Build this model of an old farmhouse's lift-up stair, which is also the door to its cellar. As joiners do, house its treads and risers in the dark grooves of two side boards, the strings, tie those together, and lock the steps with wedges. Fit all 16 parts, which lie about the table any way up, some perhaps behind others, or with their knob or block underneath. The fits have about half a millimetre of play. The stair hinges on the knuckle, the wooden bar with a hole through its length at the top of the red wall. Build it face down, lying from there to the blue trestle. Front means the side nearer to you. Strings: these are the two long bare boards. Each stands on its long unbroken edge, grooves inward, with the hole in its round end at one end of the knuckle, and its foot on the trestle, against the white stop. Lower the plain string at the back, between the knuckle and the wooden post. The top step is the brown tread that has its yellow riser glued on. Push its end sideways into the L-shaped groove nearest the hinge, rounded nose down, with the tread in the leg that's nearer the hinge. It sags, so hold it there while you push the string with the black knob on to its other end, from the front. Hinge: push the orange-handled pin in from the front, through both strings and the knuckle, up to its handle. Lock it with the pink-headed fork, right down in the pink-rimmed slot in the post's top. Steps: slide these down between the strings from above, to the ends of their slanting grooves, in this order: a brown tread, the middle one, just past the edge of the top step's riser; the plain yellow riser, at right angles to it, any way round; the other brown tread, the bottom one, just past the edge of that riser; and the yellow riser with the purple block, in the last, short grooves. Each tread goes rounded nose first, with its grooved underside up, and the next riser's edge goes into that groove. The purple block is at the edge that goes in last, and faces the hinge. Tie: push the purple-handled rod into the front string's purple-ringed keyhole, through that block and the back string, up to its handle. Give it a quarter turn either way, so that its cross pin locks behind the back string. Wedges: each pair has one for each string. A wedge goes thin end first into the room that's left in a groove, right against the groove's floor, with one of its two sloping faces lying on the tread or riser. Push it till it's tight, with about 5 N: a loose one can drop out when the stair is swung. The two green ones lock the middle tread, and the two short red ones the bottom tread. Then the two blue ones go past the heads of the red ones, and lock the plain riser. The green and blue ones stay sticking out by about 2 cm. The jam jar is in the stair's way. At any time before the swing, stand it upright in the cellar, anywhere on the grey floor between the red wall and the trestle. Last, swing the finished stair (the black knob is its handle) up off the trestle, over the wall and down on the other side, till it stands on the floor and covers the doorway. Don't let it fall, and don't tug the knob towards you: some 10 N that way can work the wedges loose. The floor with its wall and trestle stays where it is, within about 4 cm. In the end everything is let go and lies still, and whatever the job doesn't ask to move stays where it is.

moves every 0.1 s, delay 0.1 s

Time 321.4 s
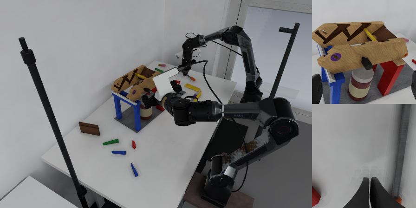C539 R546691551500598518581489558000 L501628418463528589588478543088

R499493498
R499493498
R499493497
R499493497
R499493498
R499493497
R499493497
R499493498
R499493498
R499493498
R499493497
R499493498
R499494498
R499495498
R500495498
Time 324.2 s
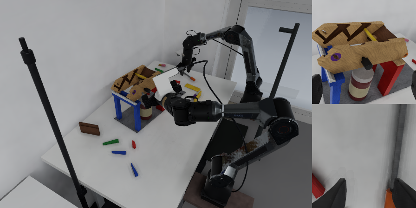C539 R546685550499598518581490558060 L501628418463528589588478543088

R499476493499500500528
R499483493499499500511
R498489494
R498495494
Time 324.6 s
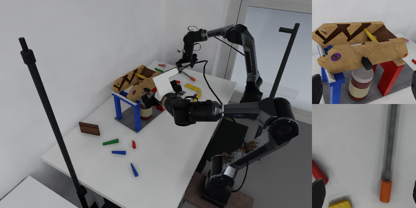C539 R547680550500598518581490557088 L501628418463528589588478543088

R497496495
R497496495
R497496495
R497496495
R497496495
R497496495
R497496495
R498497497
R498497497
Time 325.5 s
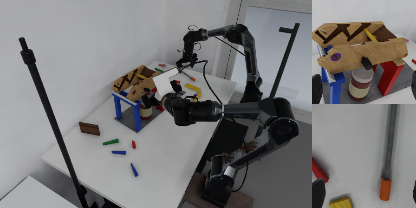C539 R546680550499598518581490558088 L501628418463528589588478543088

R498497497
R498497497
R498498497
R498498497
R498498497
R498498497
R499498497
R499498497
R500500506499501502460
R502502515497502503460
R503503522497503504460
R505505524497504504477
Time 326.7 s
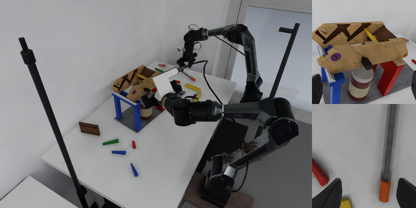C539 R547679553497599516582493557041 L501628418463528589588478543088

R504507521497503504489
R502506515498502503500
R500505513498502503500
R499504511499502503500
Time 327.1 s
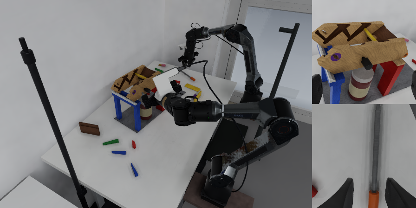C539 R549681558496599514584496554031 L501628418463528589588478543088

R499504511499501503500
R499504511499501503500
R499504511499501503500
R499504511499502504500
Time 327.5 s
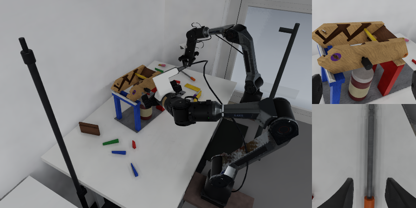C539 R550681561495599513585498553031 L501628418463528589588478543088

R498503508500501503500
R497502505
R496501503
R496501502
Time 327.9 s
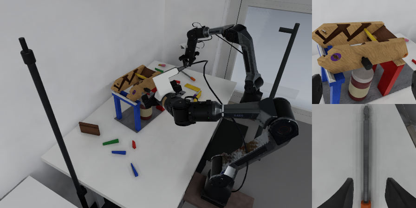C539 R550682563493599512585499552031 L501628418463528589588478543088

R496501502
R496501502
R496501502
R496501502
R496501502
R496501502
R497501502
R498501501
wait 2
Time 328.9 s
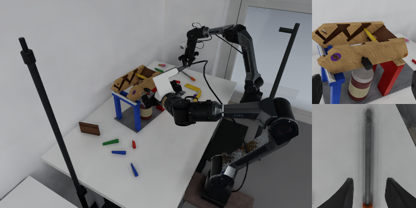C539 R549682563492599512585500552031 L501628418463528589588478543088

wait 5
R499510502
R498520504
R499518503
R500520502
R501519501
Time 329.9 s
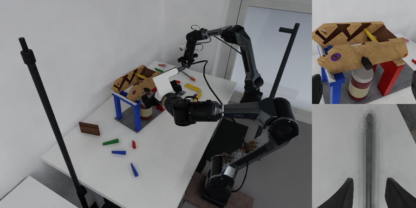C539 R548687565491599513585501552031 L501628418463528589588478543088

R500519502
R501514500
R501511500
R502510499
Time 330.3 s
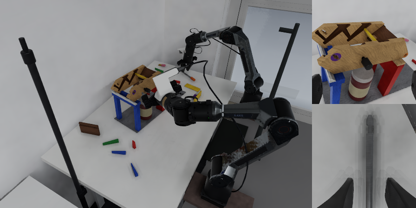C539 R548692565491599513585501552031 L501628418463528589588478543088

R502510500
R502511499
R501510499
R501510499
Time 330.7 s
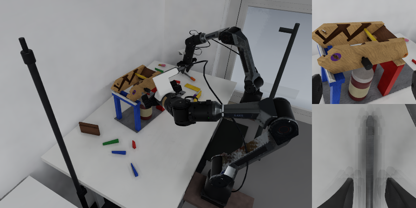C539 R548694566491599513585501552031 L501628418463528589588478543088

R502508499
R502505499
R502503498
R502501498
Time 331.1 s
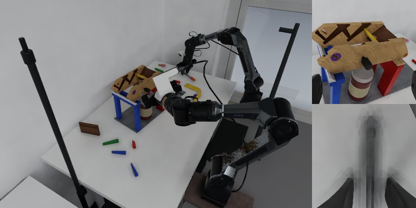C539 R548697566491599513585501552031 L501628418463528589588478543088

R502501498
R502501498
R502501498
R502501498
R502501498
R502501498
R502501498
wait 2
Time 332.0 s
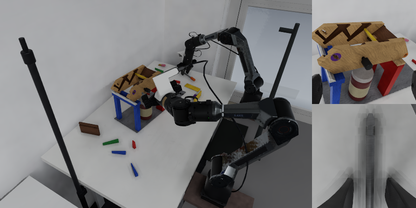C539 R548697566492599512585501552031 L501628418463528589588478543088

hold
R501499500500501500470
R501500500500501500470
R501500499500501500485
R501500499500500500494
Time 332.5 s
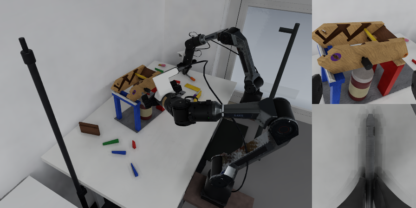C539 R548697566491599512586501552007 L501628418463528589588478543088

R501500499500500500494
R501500499500500500494
R501493499
R501485499
R501478499
R501472499
R499475501
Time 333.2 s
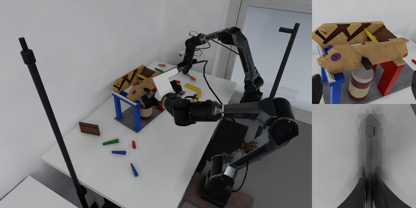C539 R549695565492599512586501552007 L501628418463528589588478543088

R499482502
R499488502
R499490502
R499491502
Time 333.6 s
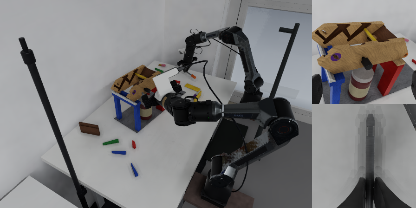C539 R549692565492599512586500552007 L501628418463528589588478543088

R499490502
R498490502
R498490502
R498490502
R499491502
R499491502
R499492501
R499493501
R499493501
R499493501
R499493501
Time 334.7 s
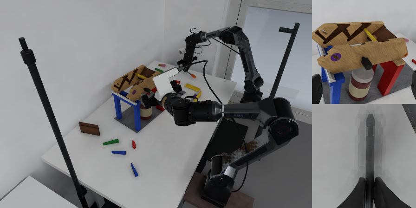C539 R549691565492599512586500552007 L501628418463528589588478543088

R499494501
R499497501
hold
hold
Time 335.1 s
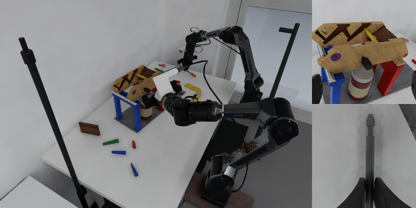C539 R548690565492599513585501552007 L501628418463528589588478543088

hold
R494498487497499502494 L501503505497502502500
R489497475494498504494 L503506510494504504500
R485495463491496506494 L504508514492506505500
R483496454490495507494 L504507516490507507500
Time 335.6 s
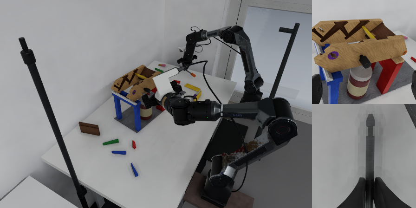C539 R547688563489599510585505552007 L502630420466530589589479541088

R484497455490494507494 L503505514491507508500
R485497455490495507494 L504505514491507509500
R485496454490495507494 L504505515491507510500
R485495452490495508494 L504505517490507511500
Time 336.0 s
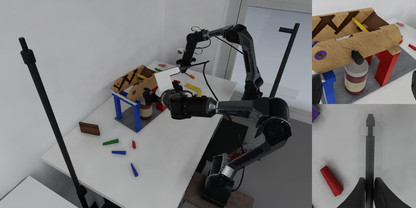C539 R542685548480598498581518555007 L504633425473537589593488534088

R489497465492497506494 L502503511493505509500
R488497464492497506494 L501502511493505509500
R487496461491497507494 L502502513493505511500
R487495455490496508494 L504502516492507512500
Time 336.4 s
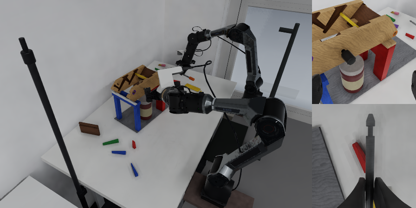C539 R539681538473596490578528557007 L506636429478542588596496526088

R489498464492497506494 L501500511494504511500
R489497464491497506494 L501499511495504511500
R490495460490498507494 L501498513495505512500
R489493454489497508494 L502499516494506514500
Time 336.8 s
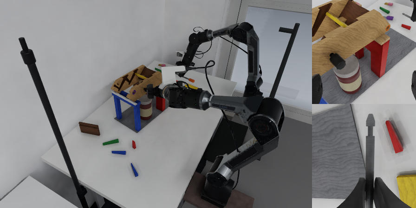C539 R537678527467593482573537557007 L508637433481546587598504519088

R491496463491498506494 L500497511495504512500
R491496463490498506494 L501496511496504513500
R492494459489499507494 L502496513496505514500
R492492453488498508494 L503496516495506515500
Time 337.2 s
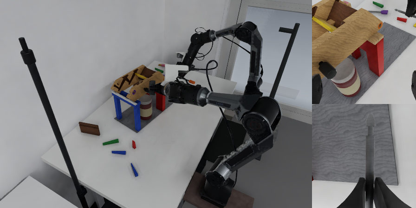C539 R535675517462589475568546557007 L510639437484549586599511512088

R493495463490499506494 L500494511497504513500
R494494463489499506494 L499493511497504513500
R495492460488499507494 L499492512498504513500
R495489454486499508494 L501492514498505515500
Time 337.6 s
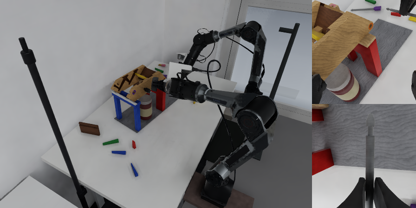C539 R534670506455583466562556554007 L512640441488552584598520502088

R495493463489499506494 L499491510499502513500
R496493463488500506494 L498490508500502513500
R498491460487500506494 L497489509500502513500
R499488454485500508494 L498489510500502513500
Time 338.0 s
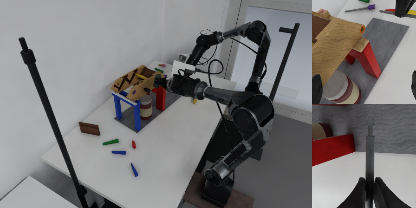C539 R534665495448576460556565551007 L515641444490554584596526495088

R498492464487500505494 L496489507501501512500
R498490463487499506494 L494488504502499510500
R498488460486500507494 L491487502502498509500
R498485455485500509494 L491487501502497508500
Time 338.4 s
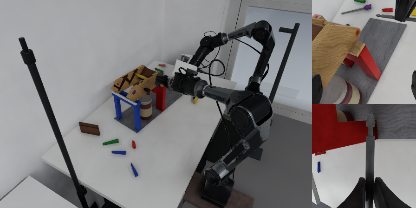C539 R534660485443567453549574546007 L516642446491555583595530491088

R497490464487500506494 L491487501502497507500
R494491466489499506494 L491486500503497507500
R492491466491499507494 L491486500503497507500
R492491465492499507494 L491486500503497507500
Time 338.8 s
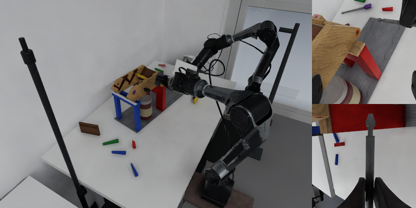C539 R533655475437558449540581542007 L515642446490555583595530491088

R493493469492499506494 L492486500503497507500
R491496474493500504494 L491486500503497507500
R490499478494500503494 L491486500503497507500
R491500480495499502494 L492486500503497507500
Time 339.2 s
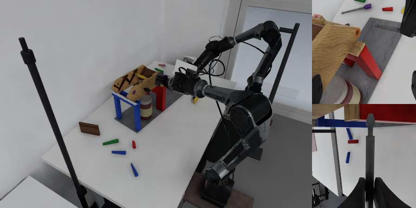C539 R532652469433553447533584542007 L515642446490555583595530491088

R492501482495499501494 L492486500503497507500
R493502484495499500494 L491486500503497507500
R492503489495499499494 L491487500503497507500
R491503493495499499494 L491486500503497507500
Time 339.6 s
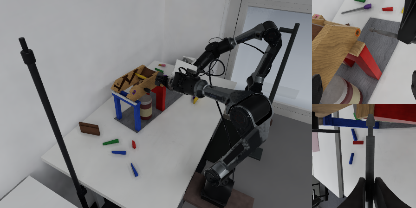C539 R530651465431551448530585543007 L515642446490555583595530491088

R489503496494499498494 L491486500503497507500
R490505496494500498494 L491486500503497507500
R493506494494499497494 L491486500503497507500
R495507494494499497494 L491486500503497507500
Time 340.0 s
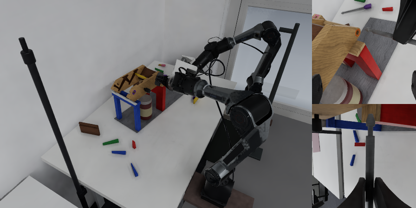C539 R528650466431550448529585544007 L515641446490555583595531492088

R495506494494500497494 L493488500503498506500
R496507494494500497494 L496490500502499505500
R496506494494499497494 L499493500501500503500
R496506494494499497494 L500494500
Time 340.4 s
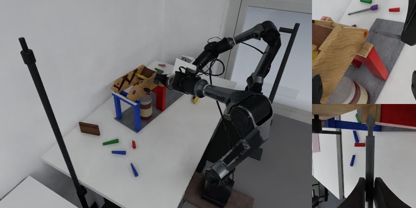C539 R528650466431550448529585544007 L513640447486553584594534493088

R496506494494499497494 L500495499
R496506494494499497494 L500496499
R496506494494499497494 L500496499
R496506494494499497494 L500496499
R496507494494499497494 L500496499
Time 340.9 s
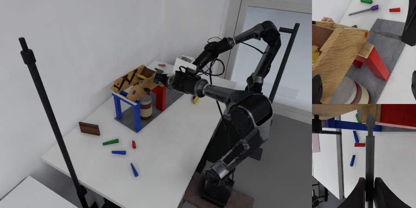C539 R528651466431550448529585544007 L513640447486553584594535493088

R497505494494499497494 L500496499
R499501494495499499494 L500496499
R499500495496499499494 L500497500
R500500496497499499494
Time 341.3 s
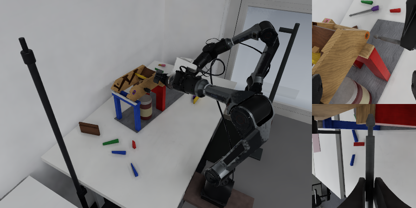C539 R527652465432550447530586541007 L513639446486553584593536493088

R500500496497499499494
R500500496497499499494
R500500496497499499494
R500500496497499499494
R500500496497499499494
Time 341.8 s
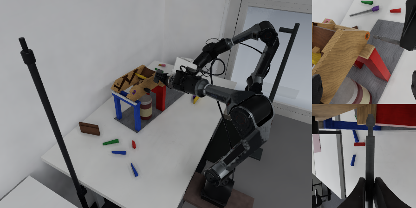C539 R527652465432550447530586541007 L513639447486553584593536493088

R500500495497499499494
R500500496
R500500497
R500500498
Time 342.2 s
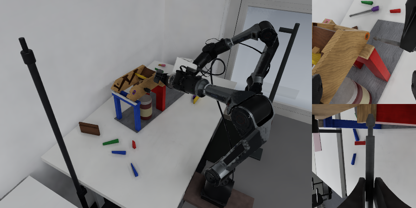C539 R527652465432550446531586540007 L513638447486553584593536494088

R500500498
R500500498
hold
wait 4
R498499500
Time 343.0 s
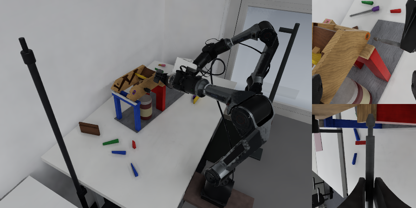C539 R527652465432549445531586540007 L513638447486552584593536494088

R496499502499500501494
R496499502
R498499502
R499499502
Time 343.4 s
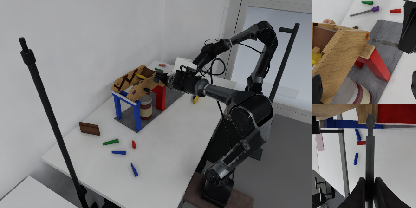C539 R526652465432548445531587538007 L513638447486552584593536494088

R499499502
R499499502
R500499502
R500499502
R500499502
R500499502
R500499502
R500499502
R500499502
hold
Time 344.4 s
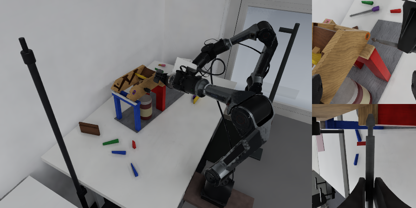C539 R526652465432548445531587539007 L513638447486552584593536494088

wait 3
R499499501
R498499502
R497498503
R497500503
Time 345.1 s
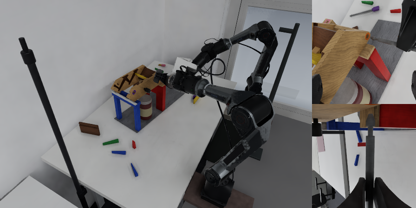C539 R525651466431548445530587539007 L513638447486552584593536494088

R498501502
R499502501
R500503500
R501503500
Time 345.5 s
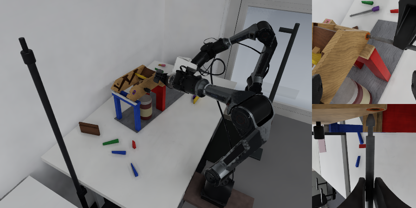C539 R525651466431547445529588538007 L513638447486552584593536494088

R501503500
R501503500
R501503500
R501503500
R501503500
R501502500
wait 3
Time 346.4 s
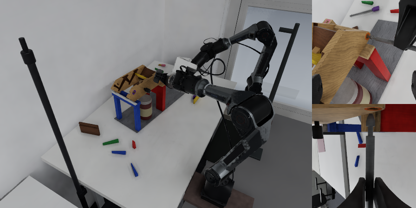C539 R525651466432548445530587539007 L513638447486552584593536494088

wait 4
R497501503
R494501505
R491500507
R490499507
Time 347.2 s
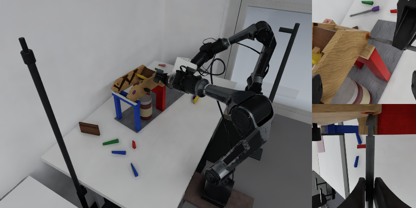C539 R524652467432548445531587538007 L513638447486552584593536494088

R490498507
R490499508
R491499507
R492499506
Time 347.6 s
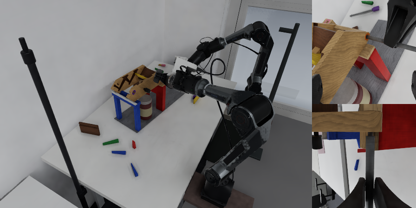C539 R520651470432548445530587539007 L513638447486552584593536494088

R494499505
R494500505
R492500506
R491500507
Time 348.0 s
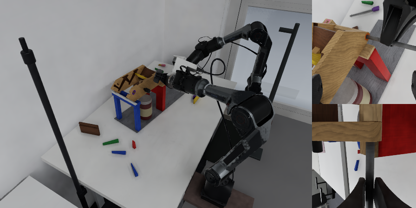C539 R520651471433548443530587539007 L513638447486552584593536494088

R491500506
R491500506501503501494
R491500506501503501494
R491500506501503501494
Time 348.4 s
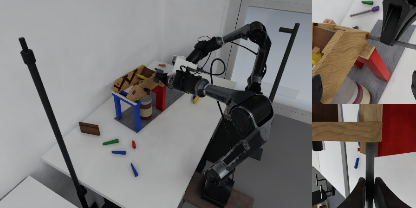C539 R520651471434548442530587539007 L513638447486552584593536494088

R491500506501504501494
R491500505501504501494
R491500506501504501494
R491500505501504501494
R491500505501504501494
R491500506501504501494
R491500505501504501494
R491500505501504501494
R491500505502504501494
R491500505502504501494
R491500505501504501494
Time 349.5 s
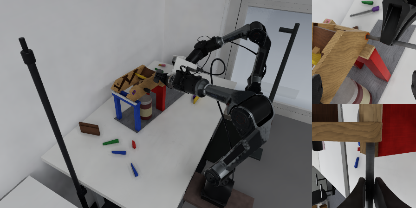C539 R520651471435548442530587539007 L513638447486552584593536494088

R491500506501504502494
R491500506501504502494
R491500505502504502494
R491500505502504501494
R491500505501504501494
R491500506501504502494
R491500506501504502494
R493500503501503501494
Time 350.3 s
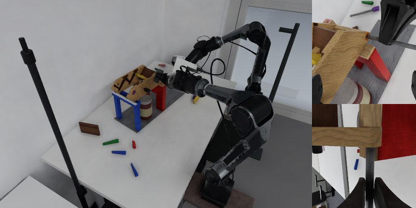C539 R519651471434548443530587539007 L513638447486552584593536494088

R495500502
R496500502
R497499501
R497499501
